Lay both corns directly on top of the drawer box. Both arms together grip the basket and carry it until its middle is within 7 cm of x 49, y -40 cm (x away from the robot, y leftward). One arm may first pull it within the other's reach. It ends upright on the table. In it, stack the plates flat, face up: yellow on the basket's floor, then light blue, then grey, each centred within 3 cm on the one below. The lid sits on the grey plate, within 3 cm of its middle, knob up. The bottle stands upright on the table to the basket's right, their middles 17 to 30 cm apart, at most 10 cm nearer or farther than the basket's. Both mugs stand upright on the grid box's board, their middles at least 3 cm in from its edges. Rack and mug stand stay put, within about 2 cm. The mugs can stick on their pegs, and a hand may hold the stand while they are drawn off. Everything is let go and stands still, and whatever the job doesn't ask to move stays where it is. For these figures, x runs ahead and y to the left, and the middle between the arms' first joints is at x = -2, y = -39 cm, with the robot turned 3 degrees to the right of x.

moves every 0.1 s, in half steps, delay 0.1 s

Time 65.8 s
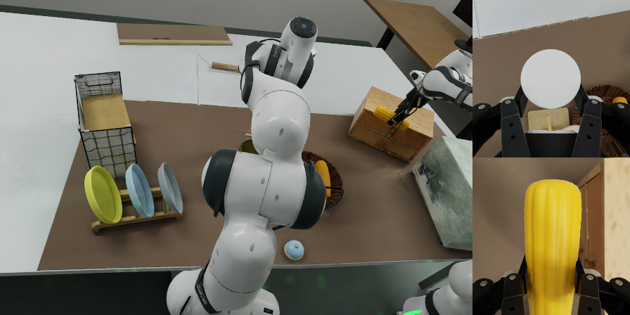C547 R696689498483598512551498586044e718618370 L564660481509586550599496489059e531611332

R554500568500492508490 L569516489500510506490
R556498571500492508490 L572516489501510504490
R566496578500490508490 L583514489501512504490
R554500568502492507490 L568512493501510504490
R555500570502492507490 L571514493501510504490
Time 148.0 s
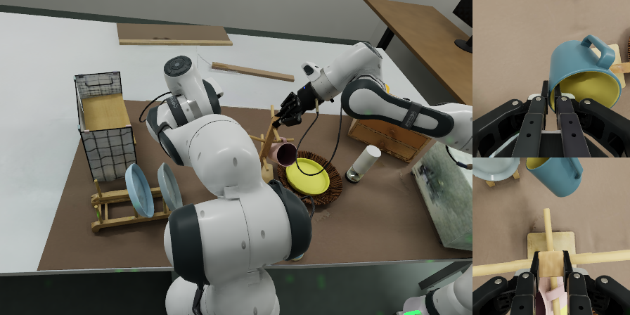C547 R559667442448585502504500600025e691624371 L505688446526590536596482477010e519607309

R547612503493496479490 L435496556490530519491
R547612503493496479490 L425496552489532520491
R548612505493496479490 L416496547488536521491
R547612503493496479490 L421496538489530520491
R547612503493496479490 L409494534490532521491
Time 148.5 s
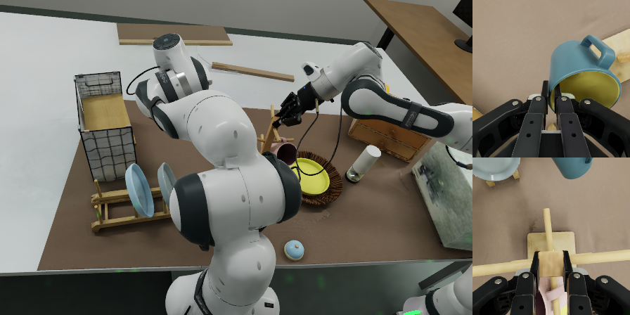C547 R559667442448585502504500600025e691624371 L494686455525593527590488458010e518609325

R548612505493496479490 L402494530489534523491
R547612503493496479490 L408494523489530520491
R547612503493496479490 L403494523488530521491
R547612503493496479490 L400494523489532523491
R548612505493496479490 L407494521489530523491
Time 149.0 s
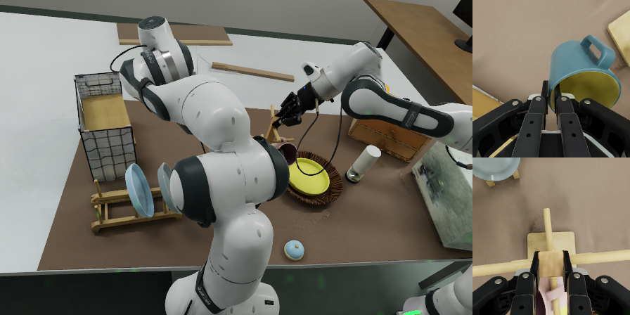C547 R559667442448585502504500600025e691624371 L480684459521596519581494441010e516614338

R547612503493496479490 L401492522489532523491
R547612503493496479490 L397492520486534523491
R547612503493496479490 L406492517488530521491
R547612503493496479490 L400492515488532524491
R547612503493496479490 L396490510486534526491
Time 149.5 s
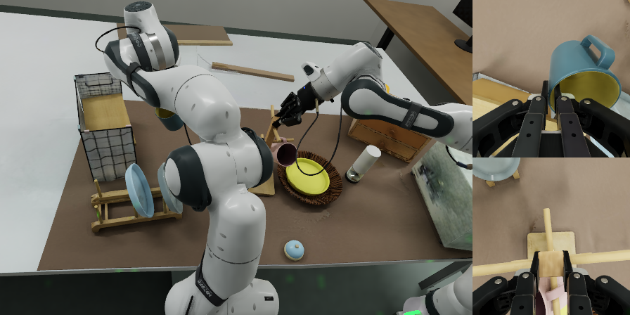C547 R559667442448585502504500600025e691624371 L463683463515598511566499425010e511621350

R547612503493496479490 L408490506488530524491
R548612505493496479490 L402490498488530524491
R547612503493496479490 L398488491488534524491
R547612503493496479490 L411490489489530523491
R547612503493496479490 L408488480489530523491
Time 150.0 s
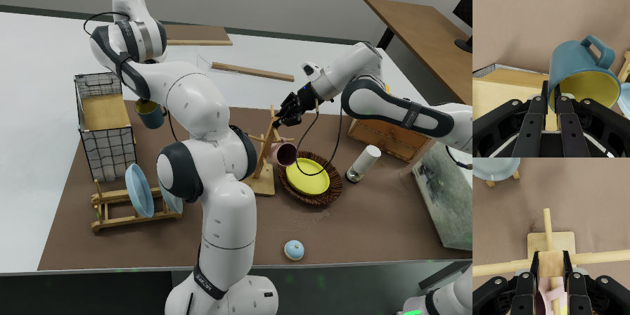C547 R559667442448585502504500600025e691624371 L450681462507600506551501414010e506627357

R548612505493496479490 L403488473488532524491
R547612503493496479490 L415488473488530521491
R547612503493496479490 L410488466488530521491
R547612503493496479490 L412488465488532524491
R547612503493496479490 L420488467489528523491
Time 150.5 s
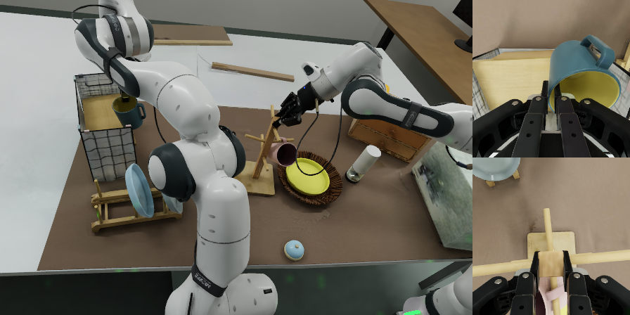C547 R559667442448585502504500600025e691624371 L435680458499600501534502406010e502631359

R547612503493496479490 L434506473490522519491
R547612503493496479490 L446520481492518517491
R547612503493496479490 L457524489493512516491
R547612503493496479490 L469530495496508513491
R547612503493496479490 L479530496497504511491
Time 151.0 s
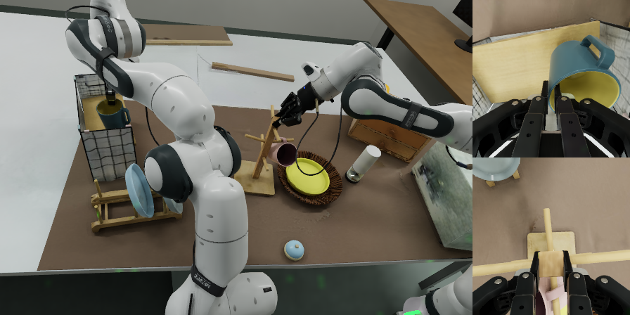C547 R559667442448585502504500600025e691624371 L427682454493600498522500402010e500632359

R547612503493496479490 L483528495497502511491
R547612503493496479490 L486524495497502511491
R547612503493496479490 L489518495497502511491
R547612503493496479490 L491514494499502510491
R547612503493496479490 L493514493499502510491
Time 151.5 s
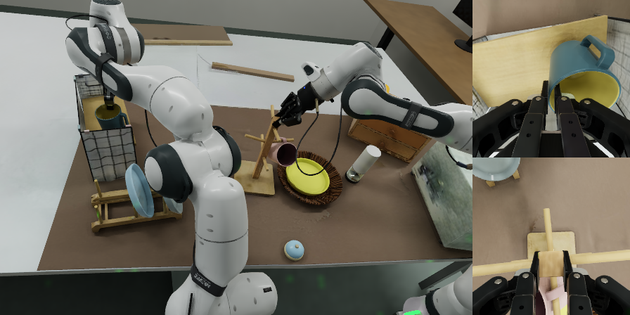C547 R559667442448585502504500600025e691624371 L425687454493600498521500402010e500632360

R547612503493496479490 L493514493499502510491
R547612503493496479490 L496510493499502510491
R547612503493496479490 L496508493497502509491
R547612503493496479490 L496508493497502509491
R547612503493496479490 L496508493497502509491
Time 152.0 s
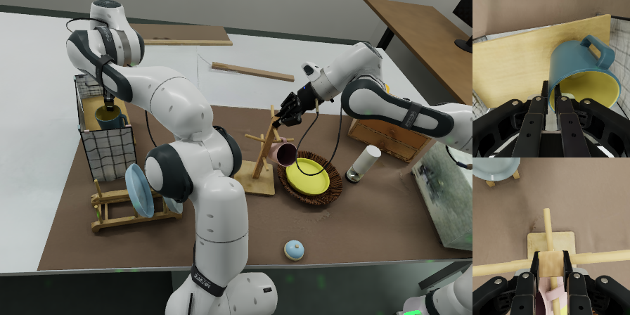C547 R559667442448585502504500600025e691624371 L425689455492600498521500402010e500632360

R547612503493496479490 L496508493497502509491
R548612505493496479490 L496508493497502509524
R547612503493496479490 L497508492497502509524
R547612503493496479490 L497506492497500506524
R547612503493496479490 L498504490499498501515
R547612503493496479490 L498494493
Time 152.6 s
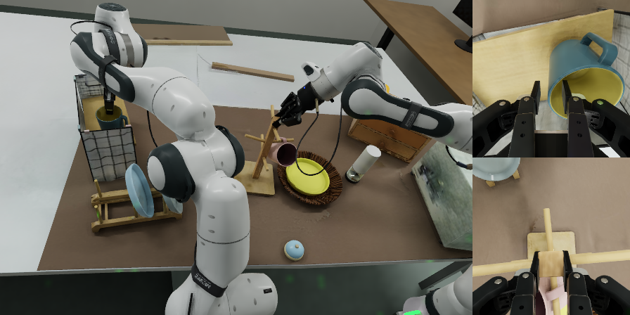C547 R559667442448585502504500600025e691624371 L424691454489599497519499402032e501631359

R547612503493496479490 L500490494
R547612503493496479490 L501488499
R547612503493496479490 L503494500
R547612503493496479490 L503498503
R547612503493496479490 L503502503
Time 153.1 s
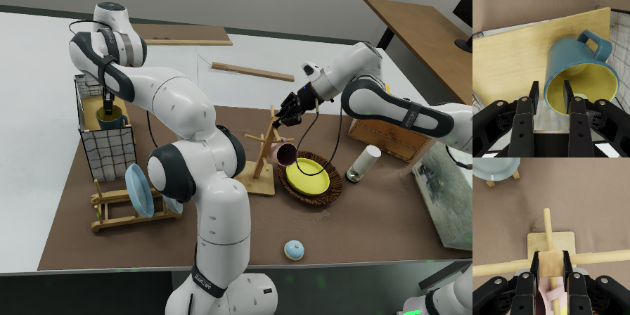C547 R559667442448585502504500600025e691624371 L424689453488599498520500402033e502630358

R547612503493496479490 L501504501
R547612503493496479490
R547612503493496479490
R547612503493496479490
R547612503493496479490
R547612503493496479490
R547612503493496479490
R547612503493496479490
R547612503493496479490
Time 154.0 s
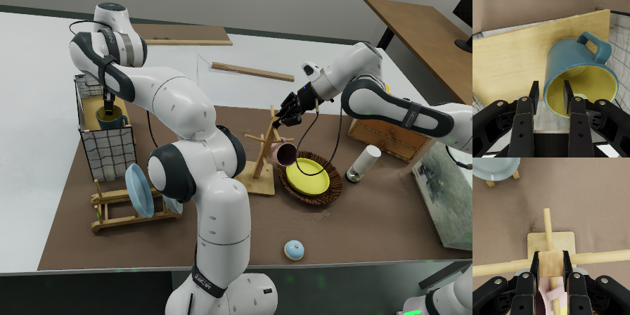C547 R559667442448585502504500600025e691624371 L424690453489599497521499402033e502630358

R547612503493496479490
R547612503493496479490
R547612503493496479490 L500496503
R547612503493496479490 L500496503
R547612503493496479490
R547612503493496479490
R547612503493496479490
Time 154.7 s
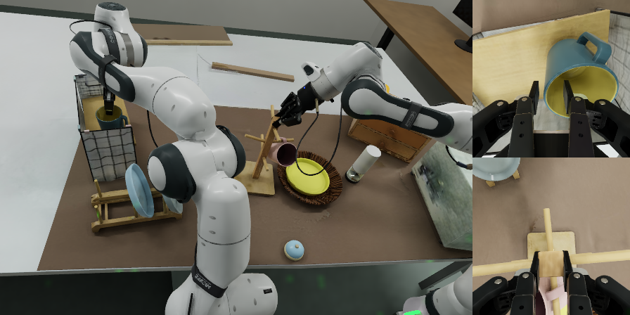C547 R559667442448585502504500600025e691624371 L424689453489599497521499402033e502630359

R547612503493496479490
R547612503493496479490
R547612503493496479490 L501480501
R547612503493496479490 L504458501
R547612503493496479490 L507432501501502501500
R547612503493496479490 L510416501
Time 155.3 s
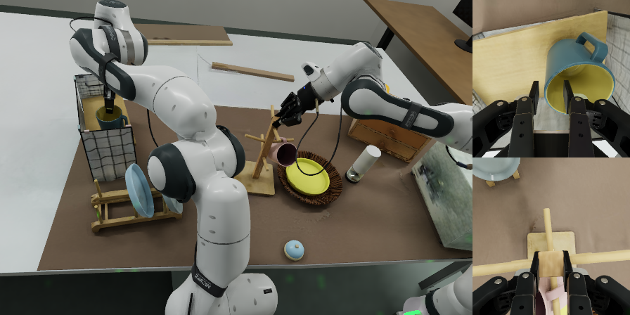C547 R559667442448585502504500600025e691624371 L425685454488599497521499402033e502630359

R547612503493496479490 L514434486497508503500
R547612503493496479490 L518456473494514506500
R547612503493496479490 L525480449487526510500
R547612503493496479490 L535490426482536513500
R547612503493496479490 L551490407479544516500
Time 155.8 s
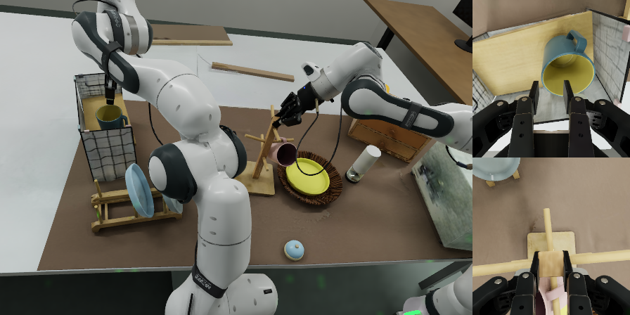C547 R559667442448585502504500600025e691624371 L427677450485599493514495401033e504627356

R547612503493496479490 L558488400480548514500
R547612503493496479490 L549492417487540510500
R547612503493496479490 L552496414487542510500
R547612503493496479490 L551500410486546512500
R547612503493496479490 L544504426489540512500
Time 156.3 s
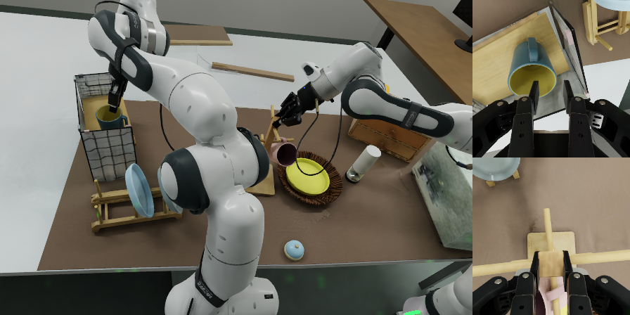C547 R559667442448585502504500600025e691624371 L434674438476596486497485401033e511618345

R547612503493496479490 L551504424489542512500
R547612503493496479490 L557504418488546513500
R547612503493496479490 L547506434490540510500
R547612503493496479490 L552508428489544512500
R547612503493496479490 L554510421486550514500
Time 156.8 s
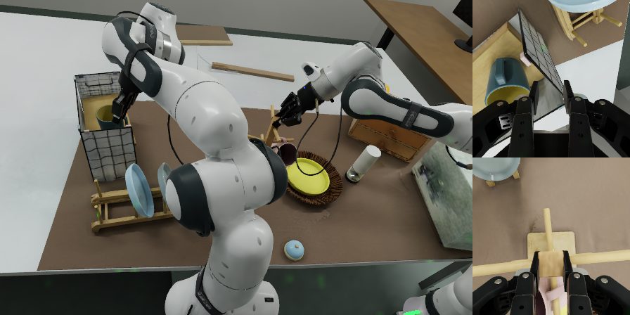C547 R559667442448585502504500600025e691624371 L440673425466592481479474406033e515611329

R547612503493496479490 L544510437489542512500
R547612503493496479490 L550514434489546512500
R547612503493496479490 L552518428488550513500
R547612503493496479490 L557526418485556516500
R547612503493496479490 L562532413483558517500
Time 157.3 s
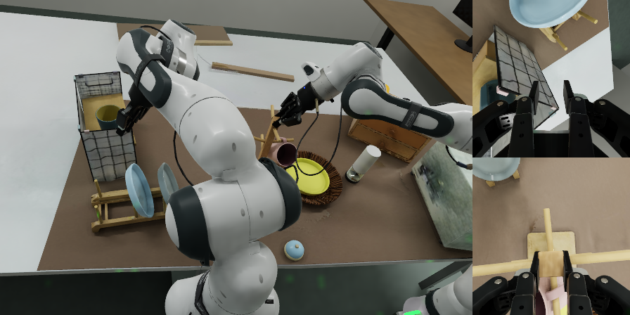C547 R559667442448585502504500600025e691624371 L446674414457588479465463414033e518608316

R547612503493496479490 L553526434489548512500
R547612503493496479490 L551532433489548512500
R547612503493496479490 L550536431488552513500
R547612503493496479490 L540532447490544513500
R547612503493496479490 L544534448492546511500
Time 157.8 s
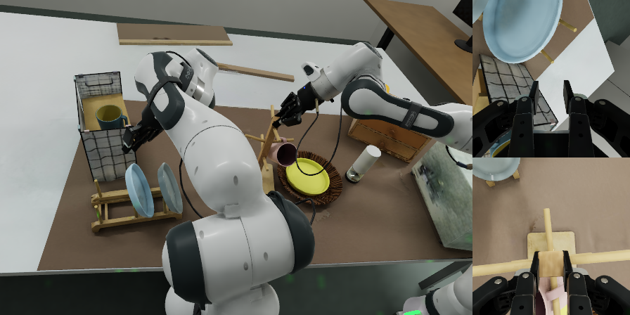C547 R559667442448585502504500600025e691624371 L453678401447582480451451428033e519607300

R547612503493496479490 L543532453490544510500
R547612503493496479490 L542532454490544510500
R547612503493496479490 L536526465493538510500
R547612503493496479490 L533524471494534509500
R547612503493496479490 L529520475496532507500
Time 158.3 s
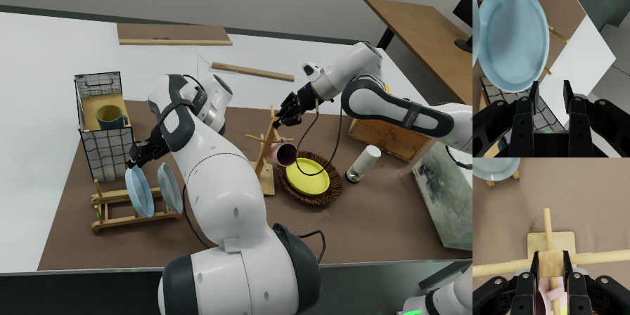C547 R559667442448585502504500600025e691624371 L457683393440578483443444440033e520609288

R547612503493496479490 L528518480496532507500
R547612503493496479490 L525516483496530507500
R547612503493496479490 L525516485497528506500
R547612503493496479490 L525514488497526506500
R547612503493496479490 L524514490497526506500
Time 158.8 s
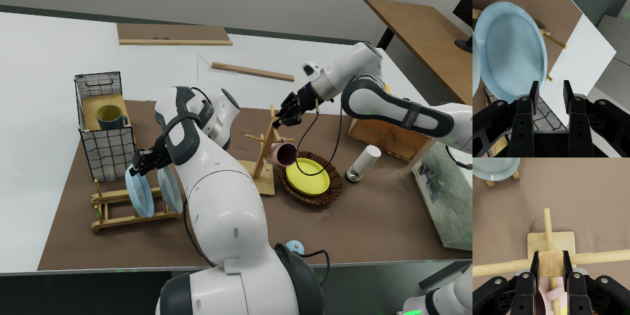C547 R559667442448585502504500600025e691624371 L460685388437576485440440447033e520610282

R547612503493496479490 L524514490497526506500
R547612503493496479490 L521512495499524504500
R547612503493496479490 L517508500499522504500
R547612503493496479490 L516506504501520504500
R547612503493496479490 L514504505501518504500
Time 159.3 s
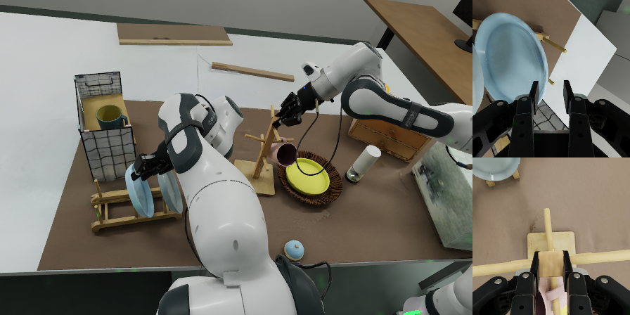C547 R559667442448585502504500600025e691624371 L461687386436575487438439451033e520611278

R547612503493496479490 L513504507501518504500
R547612503493496479490 L514504508500518503500
R547612503493496479490 L513504504500514503500
R547612503493496479490 L510502501501510501500
R547612503493496479490 L504502499
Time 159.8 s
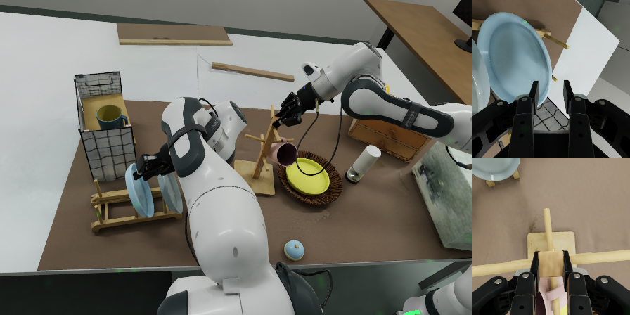C547 R559667442448585502504500600025e691624371 L463687387434574491436438455033e520612276

R547612503493496479490
R547612503493496479490
R547612503493496479490
R547612503493496479490 L497500503
R547612503493496479490 L497500503
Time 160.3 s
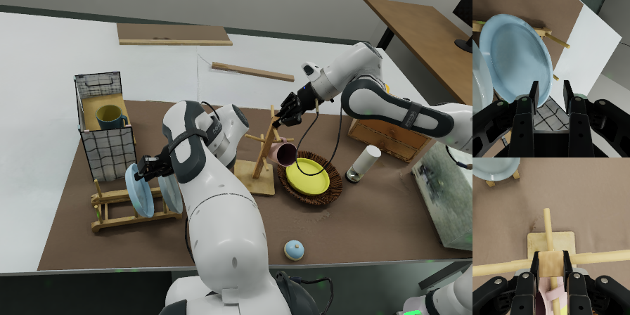C547 R559667442448585502504500600025e691624371 L463687387433574493435438456033e520613274

R547612503493496479490 L497500503
R547612503493496479490 L497500503
R547612503493496479490 L497500503
R547612503493496479490 L497500503
R547612503493496479490 L497500503
R547612503493496479490 L497500503
R547612503493496479490 L497500503
R547612503493496479490
R547612503493496479490
R547612503493496479490
R547612503493496479490
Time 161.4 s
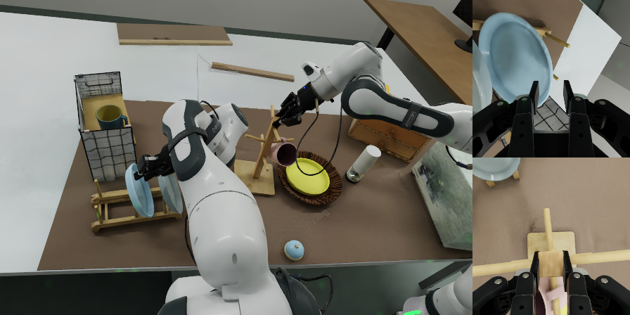C547 R559667442448585502504500600025e691624371 L463687387433574493435438456033e520613275

R547612503493496479490
R547612503493496479490
R547612503493496479490 L491510497
R547612503493496479490 L480522498
R547612503493496479490 L473530496
R547612503493496479490 L470532496
R547612503493496479490 L474532495
R547612503493496479490 L479526496
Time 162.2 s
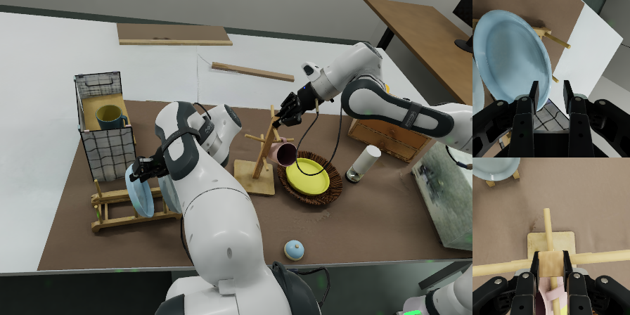C547 R559667442448585502504500600025e691624371 L459690387434575492435438455033e519612276

R547612503493496479490 L483522495
R547612503493496479490 L486520495
R547612503493496479490 L486520495
R547612503493496479490 L486522495
R547612503493496479490 L489520495
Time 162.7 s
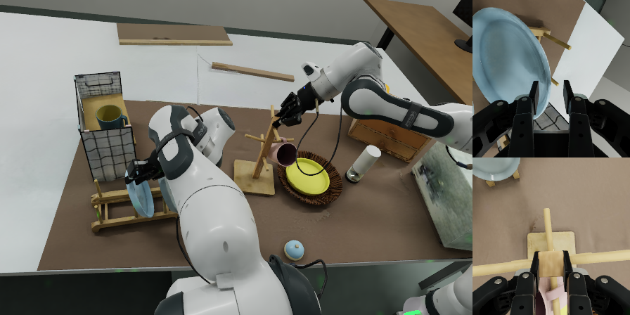C547 R559667442448585502504500600025e691624371 L456693387434575492435438456033e519612278

R547612503493496479490 L493516496
R547612503493496479490 L497510497
R547612503493496479490 L500508497
R547612503493496479490 L500506497
R547612503493496479490 L500506497
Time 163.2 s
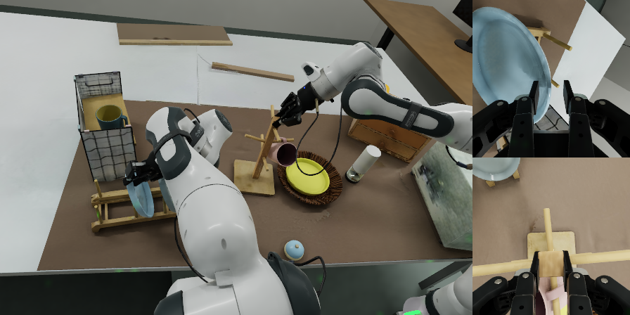C547 R559667442448585502504500600025e691624371 L455695387434575492435438456033e519612278

R547612503493496479490 L500506497
R547612503493496479490 L501504496
R547612503493496479490
R547612503493496479490
R547612503493496479490 L501496499
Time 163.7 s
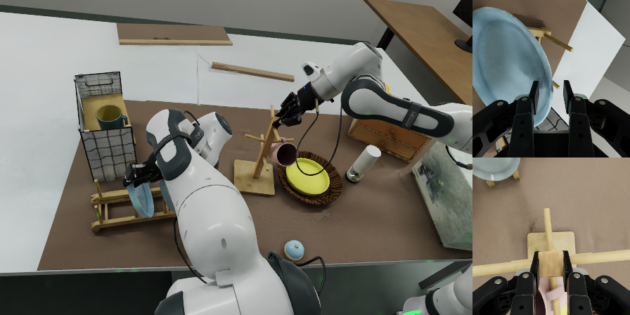C547 R559667442448585502504500600025e691624371 L455696386434574492435438455033e519612278

R547612503493496479490 L501496499
R547612503493496479490 L501496499
R547612503493496479490 L501496499
R547612503493496479490
R547612503493496479490
R547612503493496479490
R547612503493496479490
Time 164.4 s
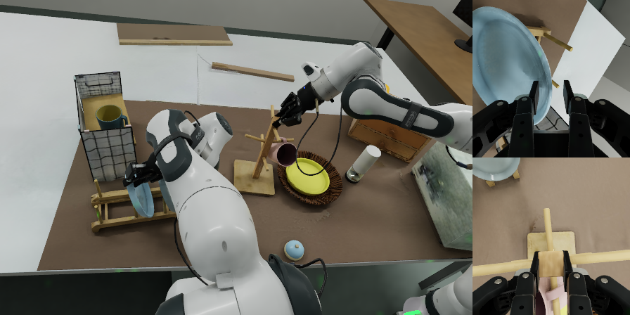C547 R559667442448585502504500600025e691624371 L455695386434574493436438455033e519612278

R547612503493496479490
R547612503493496479490
R547612503493496479490 L500500500497500500467
R547612503493496479490 L500500500497500500467
R547612503493496479490 L500500500497500500467
R547612503493496479490 L499500499497500500481
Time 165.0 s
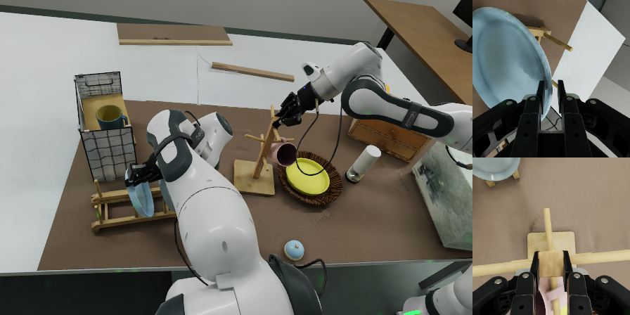C547 R559667442448585502504500600025e691624371 L455695386433574493435438455007e520612278

R547612503493496479490 L499500499497500500493
R547612503493496479490 L499500499497500500493
R547612503493496479490 L499500499497500500493
R547612503493496479490
R547612503493496479490
R547612503493496479490
R547612503493496479490
R547612503493496479490
R547612503493496479490
R547612503493496479490 L499478499
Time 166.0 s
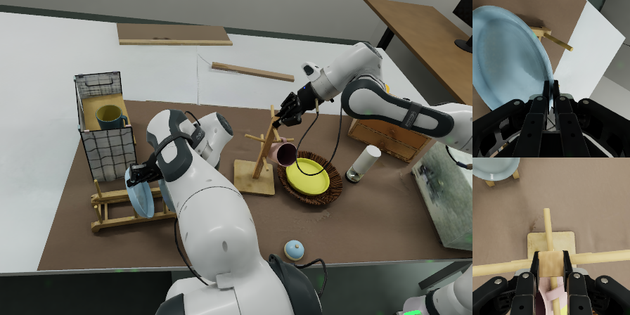C547 R559667442448585502504500600025e691624371 L455695386433574493435438456007e520612278

R547612503493496479490 L499458499
R547612503493496479490 L499422501
R547612503493496479490 L500394503
R547612503493496479490 L500364503506500494493
R547612503493496479490 L501346501507500493493
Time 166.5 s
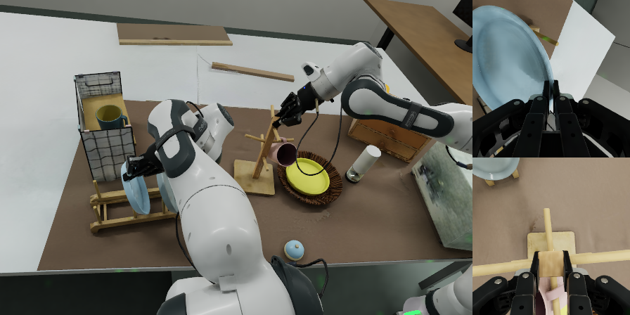C547 R559667442448585502504500600025e691624371 L453686386432572490437435458007e520612277

R547612503493496479490 L504338496507502493493
R547612503493496479490 L507338493507502493493
R547612503493496479490 L525358466507502493493e476526450
R547612503493496479490 L540378441507502493493e469536434
R547612503493496479490 L552418426507502493493
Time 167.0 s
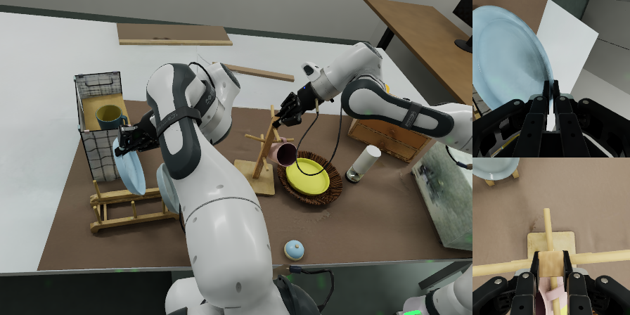C547 R559667442448585502504500600025e691624371 L452657382432572489438435457007e520614271

R547612503493496479490 L558448420507504493493
R547612503493496479490 L558470417508504494493
R547612503493496479490 L547486437508506494493e455556426
R547612503493496479490 L551498438508504494493e446560429
R547612503493496479490 L557502438510504493493
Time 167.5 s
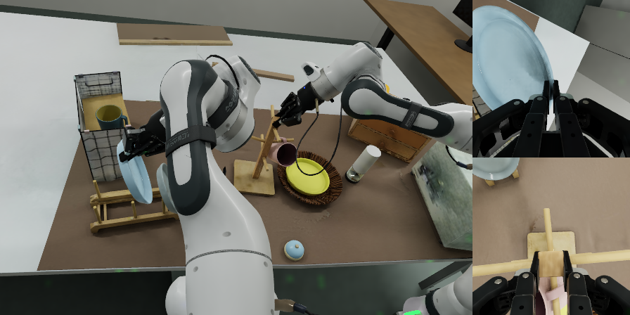C547 R559667442448585502504500600025e691624371 L459646367432573488438435456007e518621260

R547612503493496479490 L562504435511502494493
R547612503493496479490 L551506450513502496493e448556447
R547612503493496479490 L566514458517498494493e448552456
R547612503493496479490 L577526466520494491493
R547612503493496479490 L593532470521492490493
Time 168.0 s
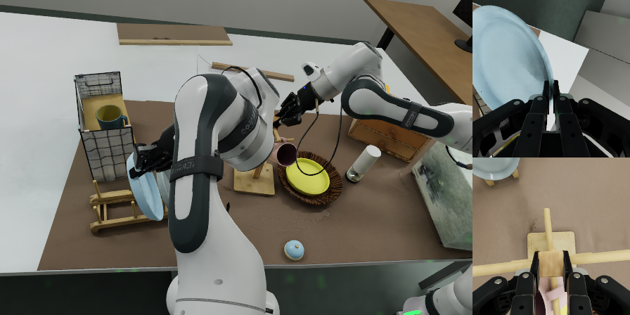C547 R559667442448585502504500600025e691624371 L468644356434574489437437456007e513629251

R547612503493496479490 L573528479518494493493
R547612503493496479490 L576534490518492493493e473524485
R547612503493496479490 L581542500521488490493e474516492
R547612503493496479490 L592550508522486488493
R547612503493496479490 L575542509520488488493
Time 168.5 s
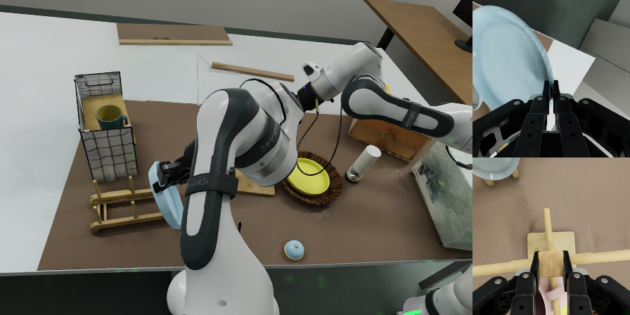C547 R559667442448585502504500600025e691624371 L482649352438577491437443448007e511632248

R547612503493496479490 L575542511518488490493
R547612503493496479490 L578546514520486488493
R547612503493496479490 L589550520522484488493
R547612503493496479490 L574542521521486490493
R547612503493496479490 L577544527521488490493
